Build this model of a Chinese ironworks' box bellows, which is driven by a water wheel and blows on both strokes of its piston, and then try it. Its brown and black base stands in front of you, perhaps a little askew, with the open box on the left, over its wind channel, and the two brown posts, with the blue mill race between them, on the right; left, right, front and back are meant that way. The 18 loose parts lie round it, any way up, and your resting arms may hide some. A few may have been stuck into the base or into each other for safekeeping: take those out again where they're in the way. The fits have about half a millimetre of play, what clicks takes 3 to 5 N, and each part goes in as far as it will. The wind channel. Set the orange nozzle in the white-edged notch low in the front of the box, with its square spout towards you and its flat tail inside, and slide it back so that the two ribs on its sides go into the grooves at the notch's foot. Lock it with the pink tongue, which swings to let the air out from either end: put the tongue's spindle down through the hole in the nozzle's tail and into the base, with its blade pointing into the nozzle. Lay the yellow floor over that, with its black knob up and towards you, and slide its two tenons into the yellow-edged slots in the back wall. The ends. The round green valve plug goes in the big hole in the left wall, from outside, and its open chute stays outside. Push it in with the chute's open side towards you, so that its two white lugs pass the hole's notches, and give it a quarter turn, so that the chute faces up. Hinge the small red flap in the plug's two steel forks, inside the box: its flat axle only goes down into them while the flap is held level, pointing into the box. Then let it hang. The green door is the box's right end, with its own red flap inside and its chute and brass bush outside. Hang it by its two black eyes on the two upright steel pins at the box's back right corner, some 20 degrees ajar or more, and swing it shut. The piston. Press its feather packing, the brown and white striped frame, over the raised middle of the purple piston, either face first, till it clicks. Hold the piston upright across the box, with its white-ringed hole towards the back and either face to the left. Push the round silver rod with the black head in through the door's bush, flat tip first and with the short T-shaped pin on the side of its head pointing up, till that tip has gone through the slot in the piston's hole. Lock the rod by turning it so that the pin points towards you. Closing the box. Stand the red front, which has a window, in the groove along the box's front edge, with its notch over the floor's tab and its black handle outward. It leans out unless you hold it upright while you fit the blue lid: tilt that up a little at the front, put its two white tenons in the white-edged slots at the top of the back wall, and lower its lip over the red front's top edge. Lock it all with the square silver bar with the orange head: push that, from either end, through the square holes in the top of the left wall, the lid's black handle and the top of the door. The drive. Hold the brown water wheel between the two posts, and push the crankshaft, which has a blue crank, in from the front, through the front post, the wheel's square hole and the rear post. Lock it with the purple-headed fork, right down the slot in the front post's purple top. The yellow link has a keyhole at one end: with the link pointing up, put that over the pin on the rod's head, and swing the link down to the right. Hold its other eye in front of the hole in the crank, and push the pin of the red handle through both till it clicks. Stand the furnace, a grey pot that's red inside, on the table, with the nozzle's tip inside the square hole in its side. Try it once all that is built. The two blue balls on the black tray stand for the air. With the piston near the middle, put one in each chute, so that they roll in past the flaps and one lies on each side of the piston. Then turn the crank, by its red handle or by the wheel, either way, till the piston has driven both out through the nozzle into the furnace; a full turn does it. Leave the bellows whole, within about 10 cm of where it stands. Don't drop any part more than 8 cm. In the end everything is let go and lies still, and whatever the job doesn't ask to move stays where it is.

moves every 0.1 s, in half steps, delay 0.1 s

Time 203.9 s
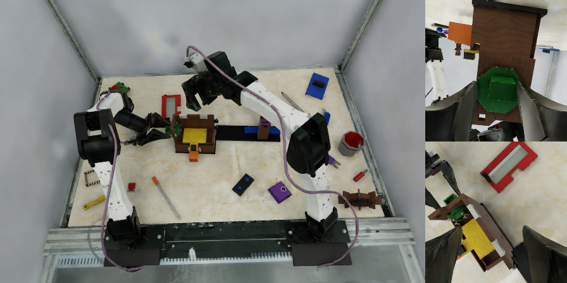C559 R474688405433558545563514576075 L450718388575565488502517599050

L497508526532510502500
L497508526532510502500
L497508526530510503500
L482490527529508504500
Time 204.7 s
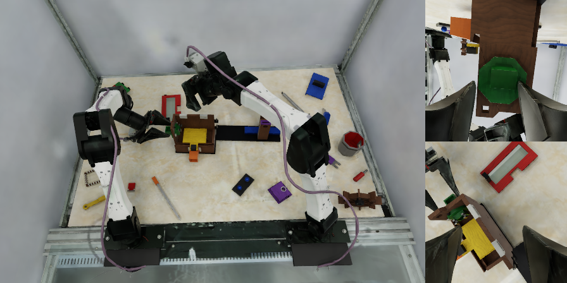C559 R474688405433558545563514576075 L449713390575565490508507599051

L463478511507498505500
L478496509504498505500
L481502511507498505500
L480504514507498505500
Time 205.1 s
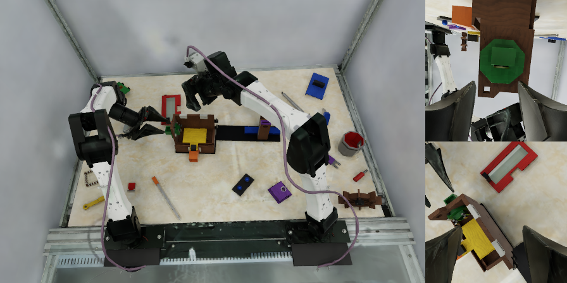C559 R474688405433558545563514576075 L446709390576565490507507599051

L481504516508498507500
L481504516508498507500
L483504515507498505500
L489506510506498504500
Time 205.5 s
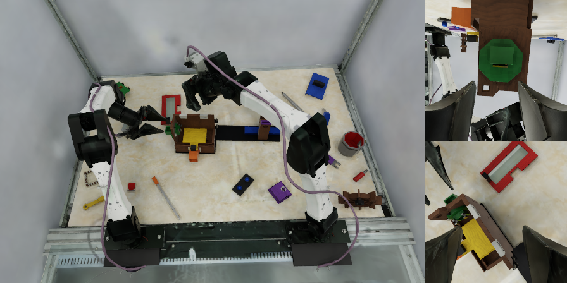C559 R474688405433558545563514576075 L444709391575566492507505600051

L495506507
L498504505
L501504502
hold
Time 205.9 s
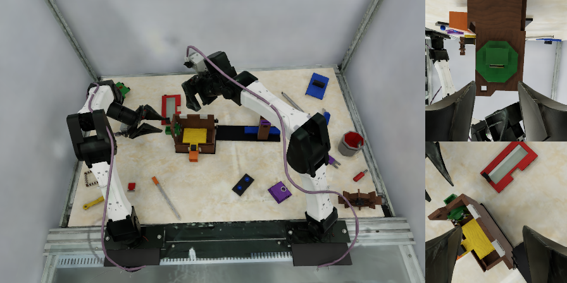C559 R474688405433558545563514576075 L444710392574567493506503600051

hold
hold
hold
L503500496
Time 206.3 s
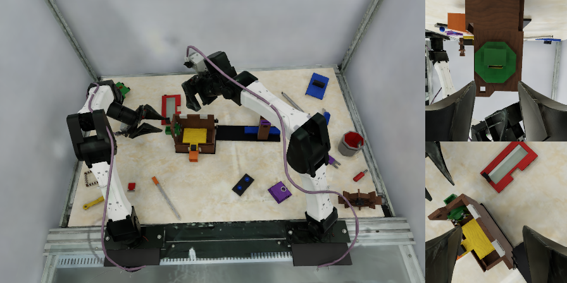C559 R474688405433558545563514576075 L444710392574567494506502600051

L503500496
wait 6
L480498501
L459498502
L440498505
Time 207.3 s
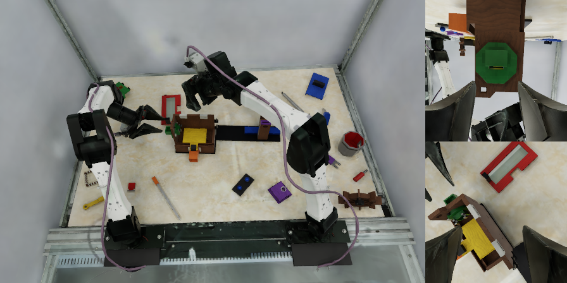C559 R474688405433558545563514576075 L443710392574567493506503600051

L427498507
L439496494504508505500
L457490476511516508500
L475484459520526514500
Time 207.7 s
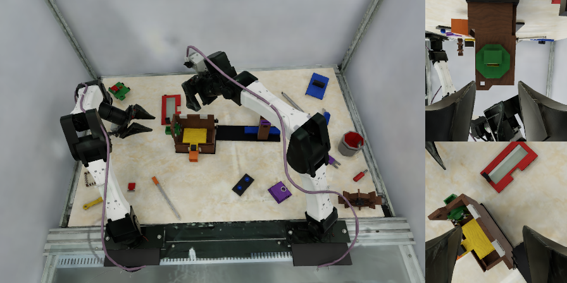C559 R474688405433558545563514576075 L433710393574567495505501600051

L486478449529534519500
L486470431542544526500
L485462418553552532500
L479468412561560539500
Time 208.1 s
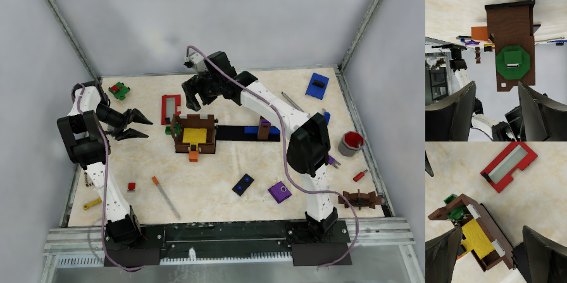C559 R474688405433558545563514576075 L432708384567574492522490597051

L475480412566566544500
L468496416565568546500
L463508420563572547500
L457518425560574551500
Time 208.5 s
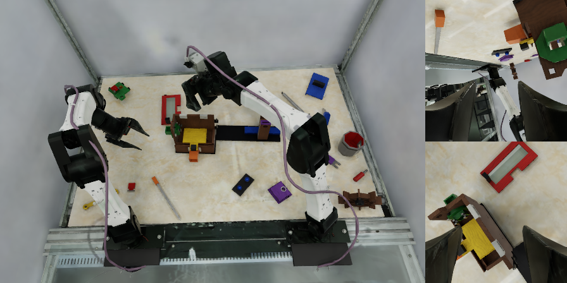C559 R474688405433558545563514576075 L429705368552586498551471581051

L451522431559576551500
L444530436556576555500
L439534443553576559500
L433542450550576562500
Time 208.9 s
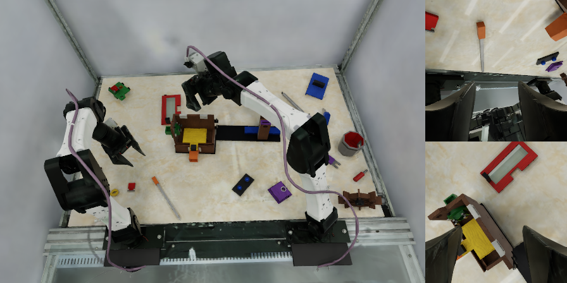C559 R474688405433558545563514576075 L425708354533594505580469552051

L426548458549576563500
L425572474544572563500
L424590490540566563500
L440588518530548548500
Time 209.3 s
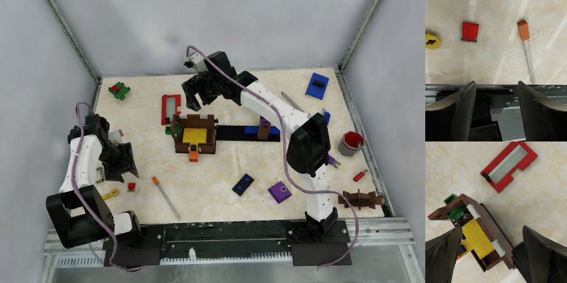C559 R474688405433558545563514576075 L418719342513598514597485518051

L454574543524532535500
L465542560522518523500
L474526555519512515500
L479512544517508512500
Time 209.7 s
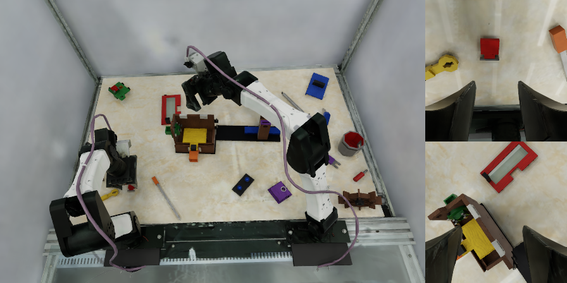C559 R474688405433558545563514576075 L414729343505598518600494506051

L484504535513506509500
L486502527511504508500
L488500521508504507500
L488500521508502507500
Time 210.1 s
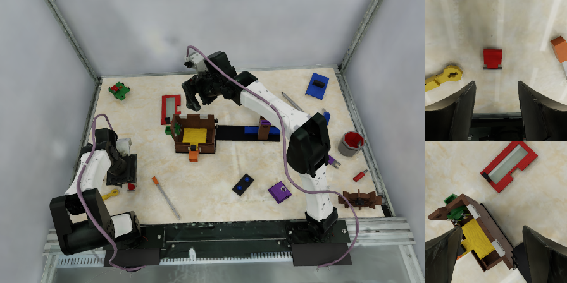C559 R474688405433558545563514576075 L414729345504598521600495504051

L489500519506502508500
L490500516505502506500
L494500510
L496500506
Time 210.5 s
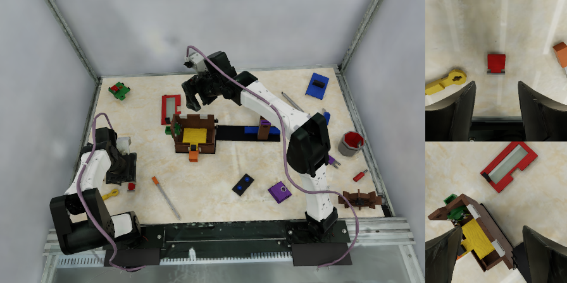C559 R474688405433558545563514576075 L412730347502597523600497504051

hold
hold
hold
hold
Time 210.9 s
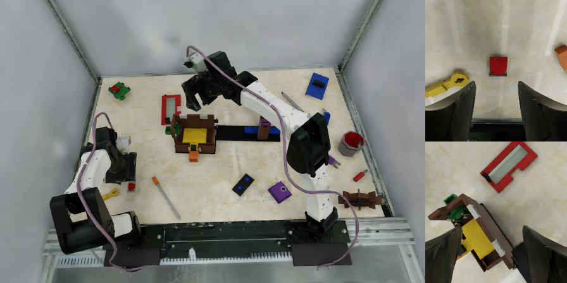C559 R474688405433558545563514576075 L412730347501597524600498503051

L503512501502500499489
L503528501504502500489
L504538503504502500492
L503538505
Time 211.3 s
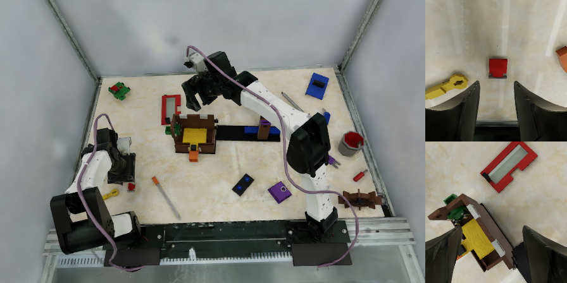C559 R474688405433558545563514576075 L413733346501597524600498503040

L500528513
L499516516507500501500
L500512513506500499500
L501514511
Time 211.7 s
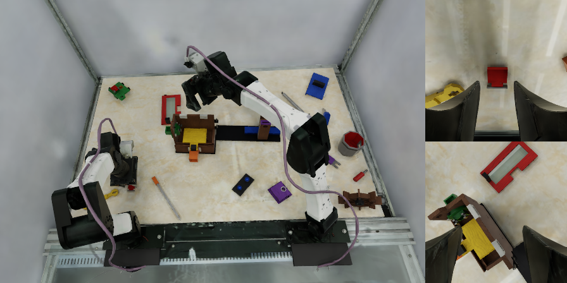C559 R474688405433558545563514576075 L413736347501597525600498502040

L502514508
L501514506
L501512506
L501510506
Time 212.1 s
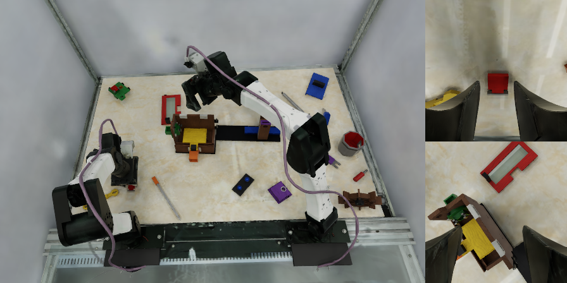C559 R474688405433558545563514576075 L412738348501597525600498502040

L502510504
L501508502
L503506501
L503506501
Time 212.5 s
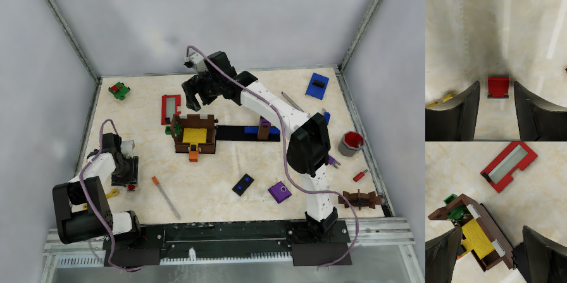C559 R474688405433558545563514576075 L412739348501597526600498502040

L503506501
L503506501
L503506501
L503506501
L503506501
L503506501
L503506501
L503506501
L503506501
L503506501
L503506501
L503506501
L503508501502500499495
L505510502502500499495
L504510503
L503510501
L503510501500498500493
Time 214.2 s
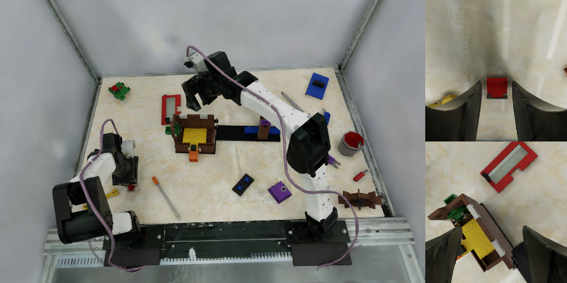C559 R474688405433558545563514576075 L413739349501597526600498501035

L503510501500498500493
L503508501500498500495
L501508497
L501508497
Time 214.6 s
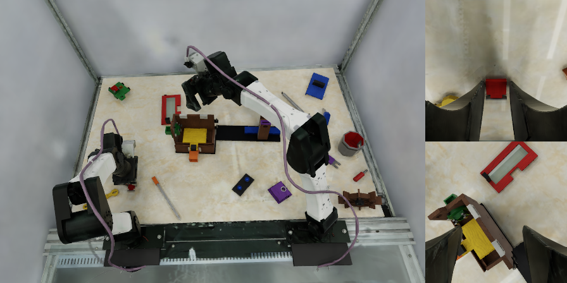C559 R474688405433558545563514576075 L413739349502596526600498501029

L501508497
L501508497500496500492
L501508497500496500492
L499508498500496500494
L498508496
L498508496
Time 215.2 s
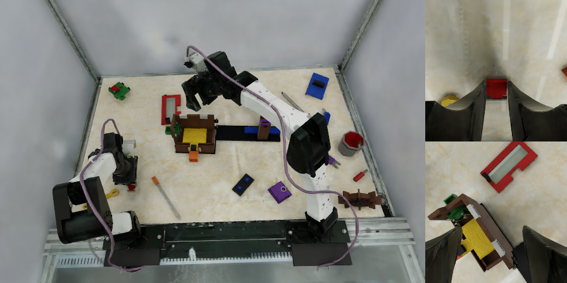C559 R474688405433558545563514576075 L413739349502596526600498500025

L498508496
L498508496500496500476
L498508496
L498508496
L498508496
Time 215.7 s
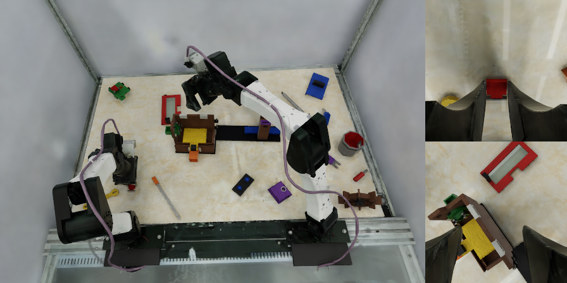C559 R474688405433559545563514576075 L413739349502596526600498500025

L498508496
L498508496
L498508496
L498508496
L498508496
L498508496
L498508496
L498508496
L498508496
L498508496
L498508496
L498508496
L498508496
L498508496
R495492480506492490500 L498508496
R490484462514482482500 L498508496
R485484434523468469500 L498508496
R479480412530456461500 L498508496
R485480396538446455500 L498486496
R496476391543440452500 L498464496
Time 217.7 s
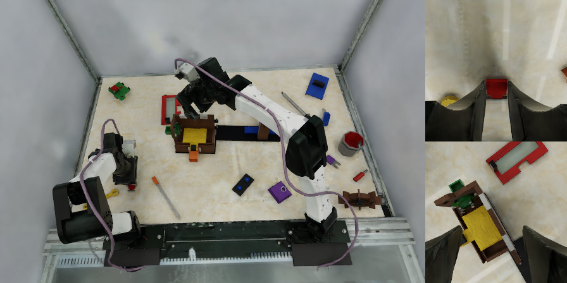C559 R470690393436566538549498587075 L413739349502596526600498500025

R506478395547436450500 L502430504500502500490
R517490398546434449500 L504398513500508500490
R521508403545434447500 L522368540500532500490
R525520405544432445500 L540362550496554502490
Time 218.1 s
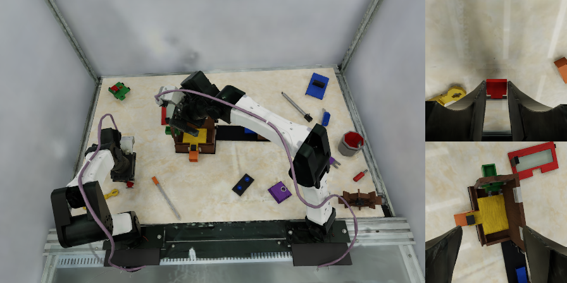C559 R469687377438572533516471594075 L413728353501596528600499497025

R529524408544430445500 L562372550489574501490
R528520411543430448500 L575388544483586502490
R530520421542432453500 L586404536480592501490
R529522428539436457500 L594410532482596500490
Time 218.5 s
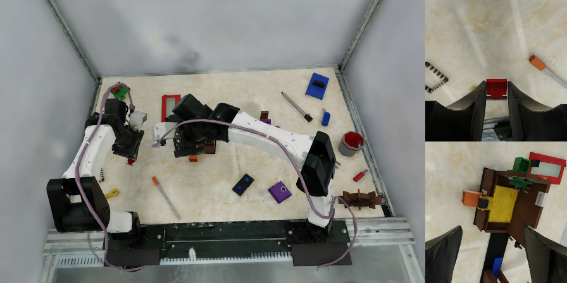C559 R471691362446580527475454586075 L423710366508596526591503459025

R529536446532448464500 L602416526486596498490
R525546461526458472500 L606422521488596497490
R517532480518474482500 L612432514488596497490
R505510496514484493500 L616438510488598497490
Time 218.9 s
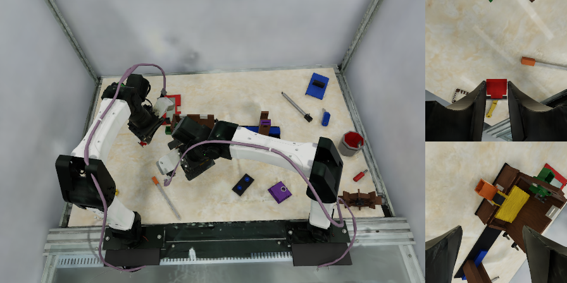C559 R476699354455586524449453572075 L440699376516597517562504421025

R495488503512492501500 L616450501488594497490
R494486501508494503500 L614458496489592496490
R499488498505496502500 L597470488488576495490
R498490496 L578478486488564495490
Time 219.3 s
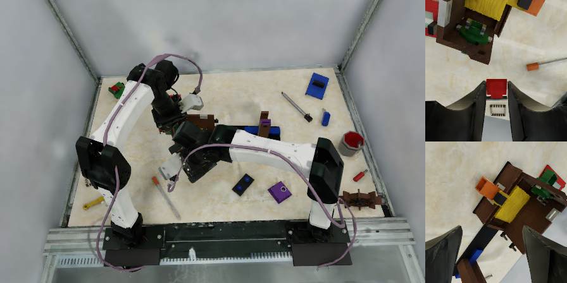C559 R475699355454585526447450569075 L458693380521598507520503402025

R500492496 L562492490488550495490
R501496497 L552502497490544494490
L539514507490532494490
L526524516493520495490
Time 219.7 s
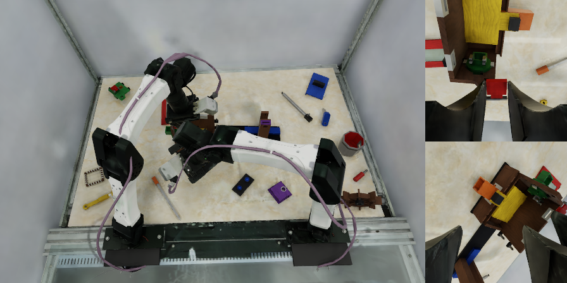C559 R475698354453584527447449567075 L467695383522598500498501400025

L516528523493512495490
L512528530496506493490
L513522536497504490490
L512518539499502489490
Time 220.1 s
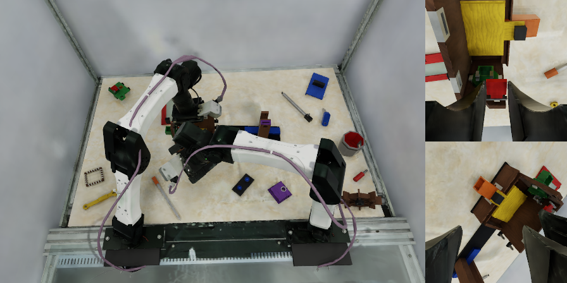C559 R475698354453584527447449567075 L469703386519598496493497400025

L509506531501500488490
L506498522501500488490
L504488509501500488490
L506486504499500489490
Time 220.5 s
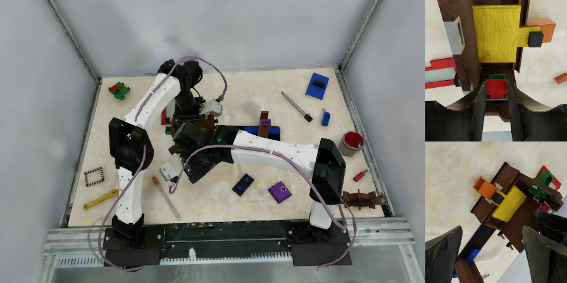C559 R475698354453584527447449567075 L469706390520598497492498400025

L504486500497498490490
L504486498497498490490
L504486498498498492490
L504486498498498492490
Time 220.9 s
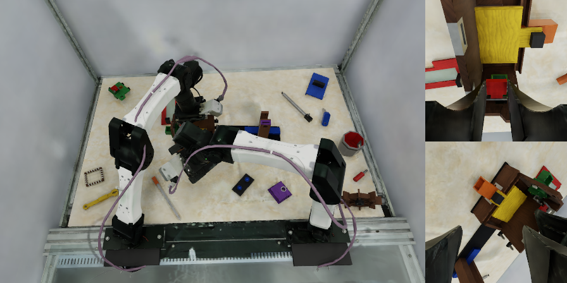C559 R475698354453584527447449567075 L470706391521598497492499400025

L502486499498498492490
L502488499497500495490
L500492496
L498498492
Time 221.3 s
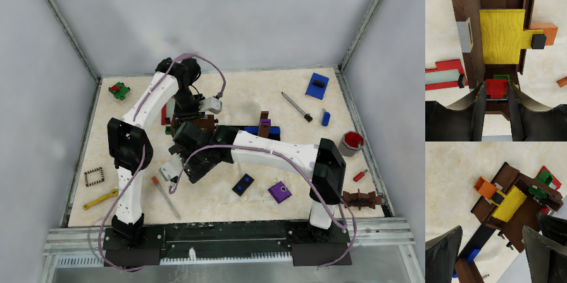C559 R475698354453584527447449567075 L470703392525597499493500400025

L497506490
L498506492
L497506495
L499506498
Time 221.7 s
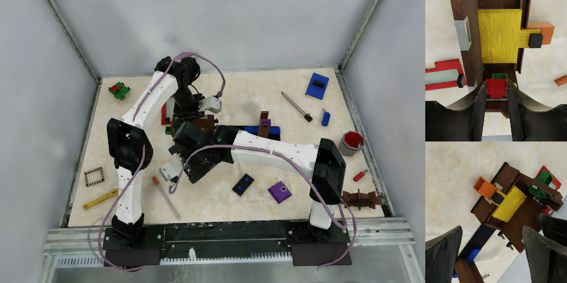C559 R475698354453584527447449567075 L470703391525597496493498400025

hold
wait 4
L501506497500500500490
L500512496499498498490
L499514494
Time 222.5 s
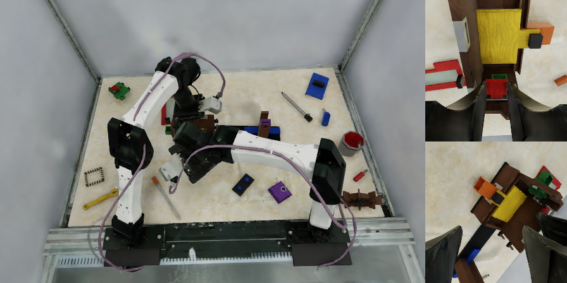C559 R475698354453584527447449567075 L470704391524597495493497400025

L500512496498498496490
L503504501502498495490
L505500502504498494490
L504502503504498494490
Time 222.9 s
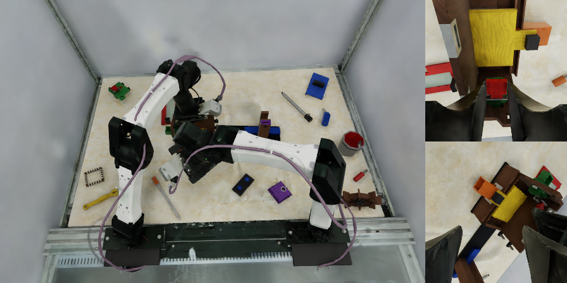C559 R475698354453584527447449567075 L469707389523597493493494400025

L504498503504498494490
L504494503504498494490
L502490504504498494490
L502490504504498494490
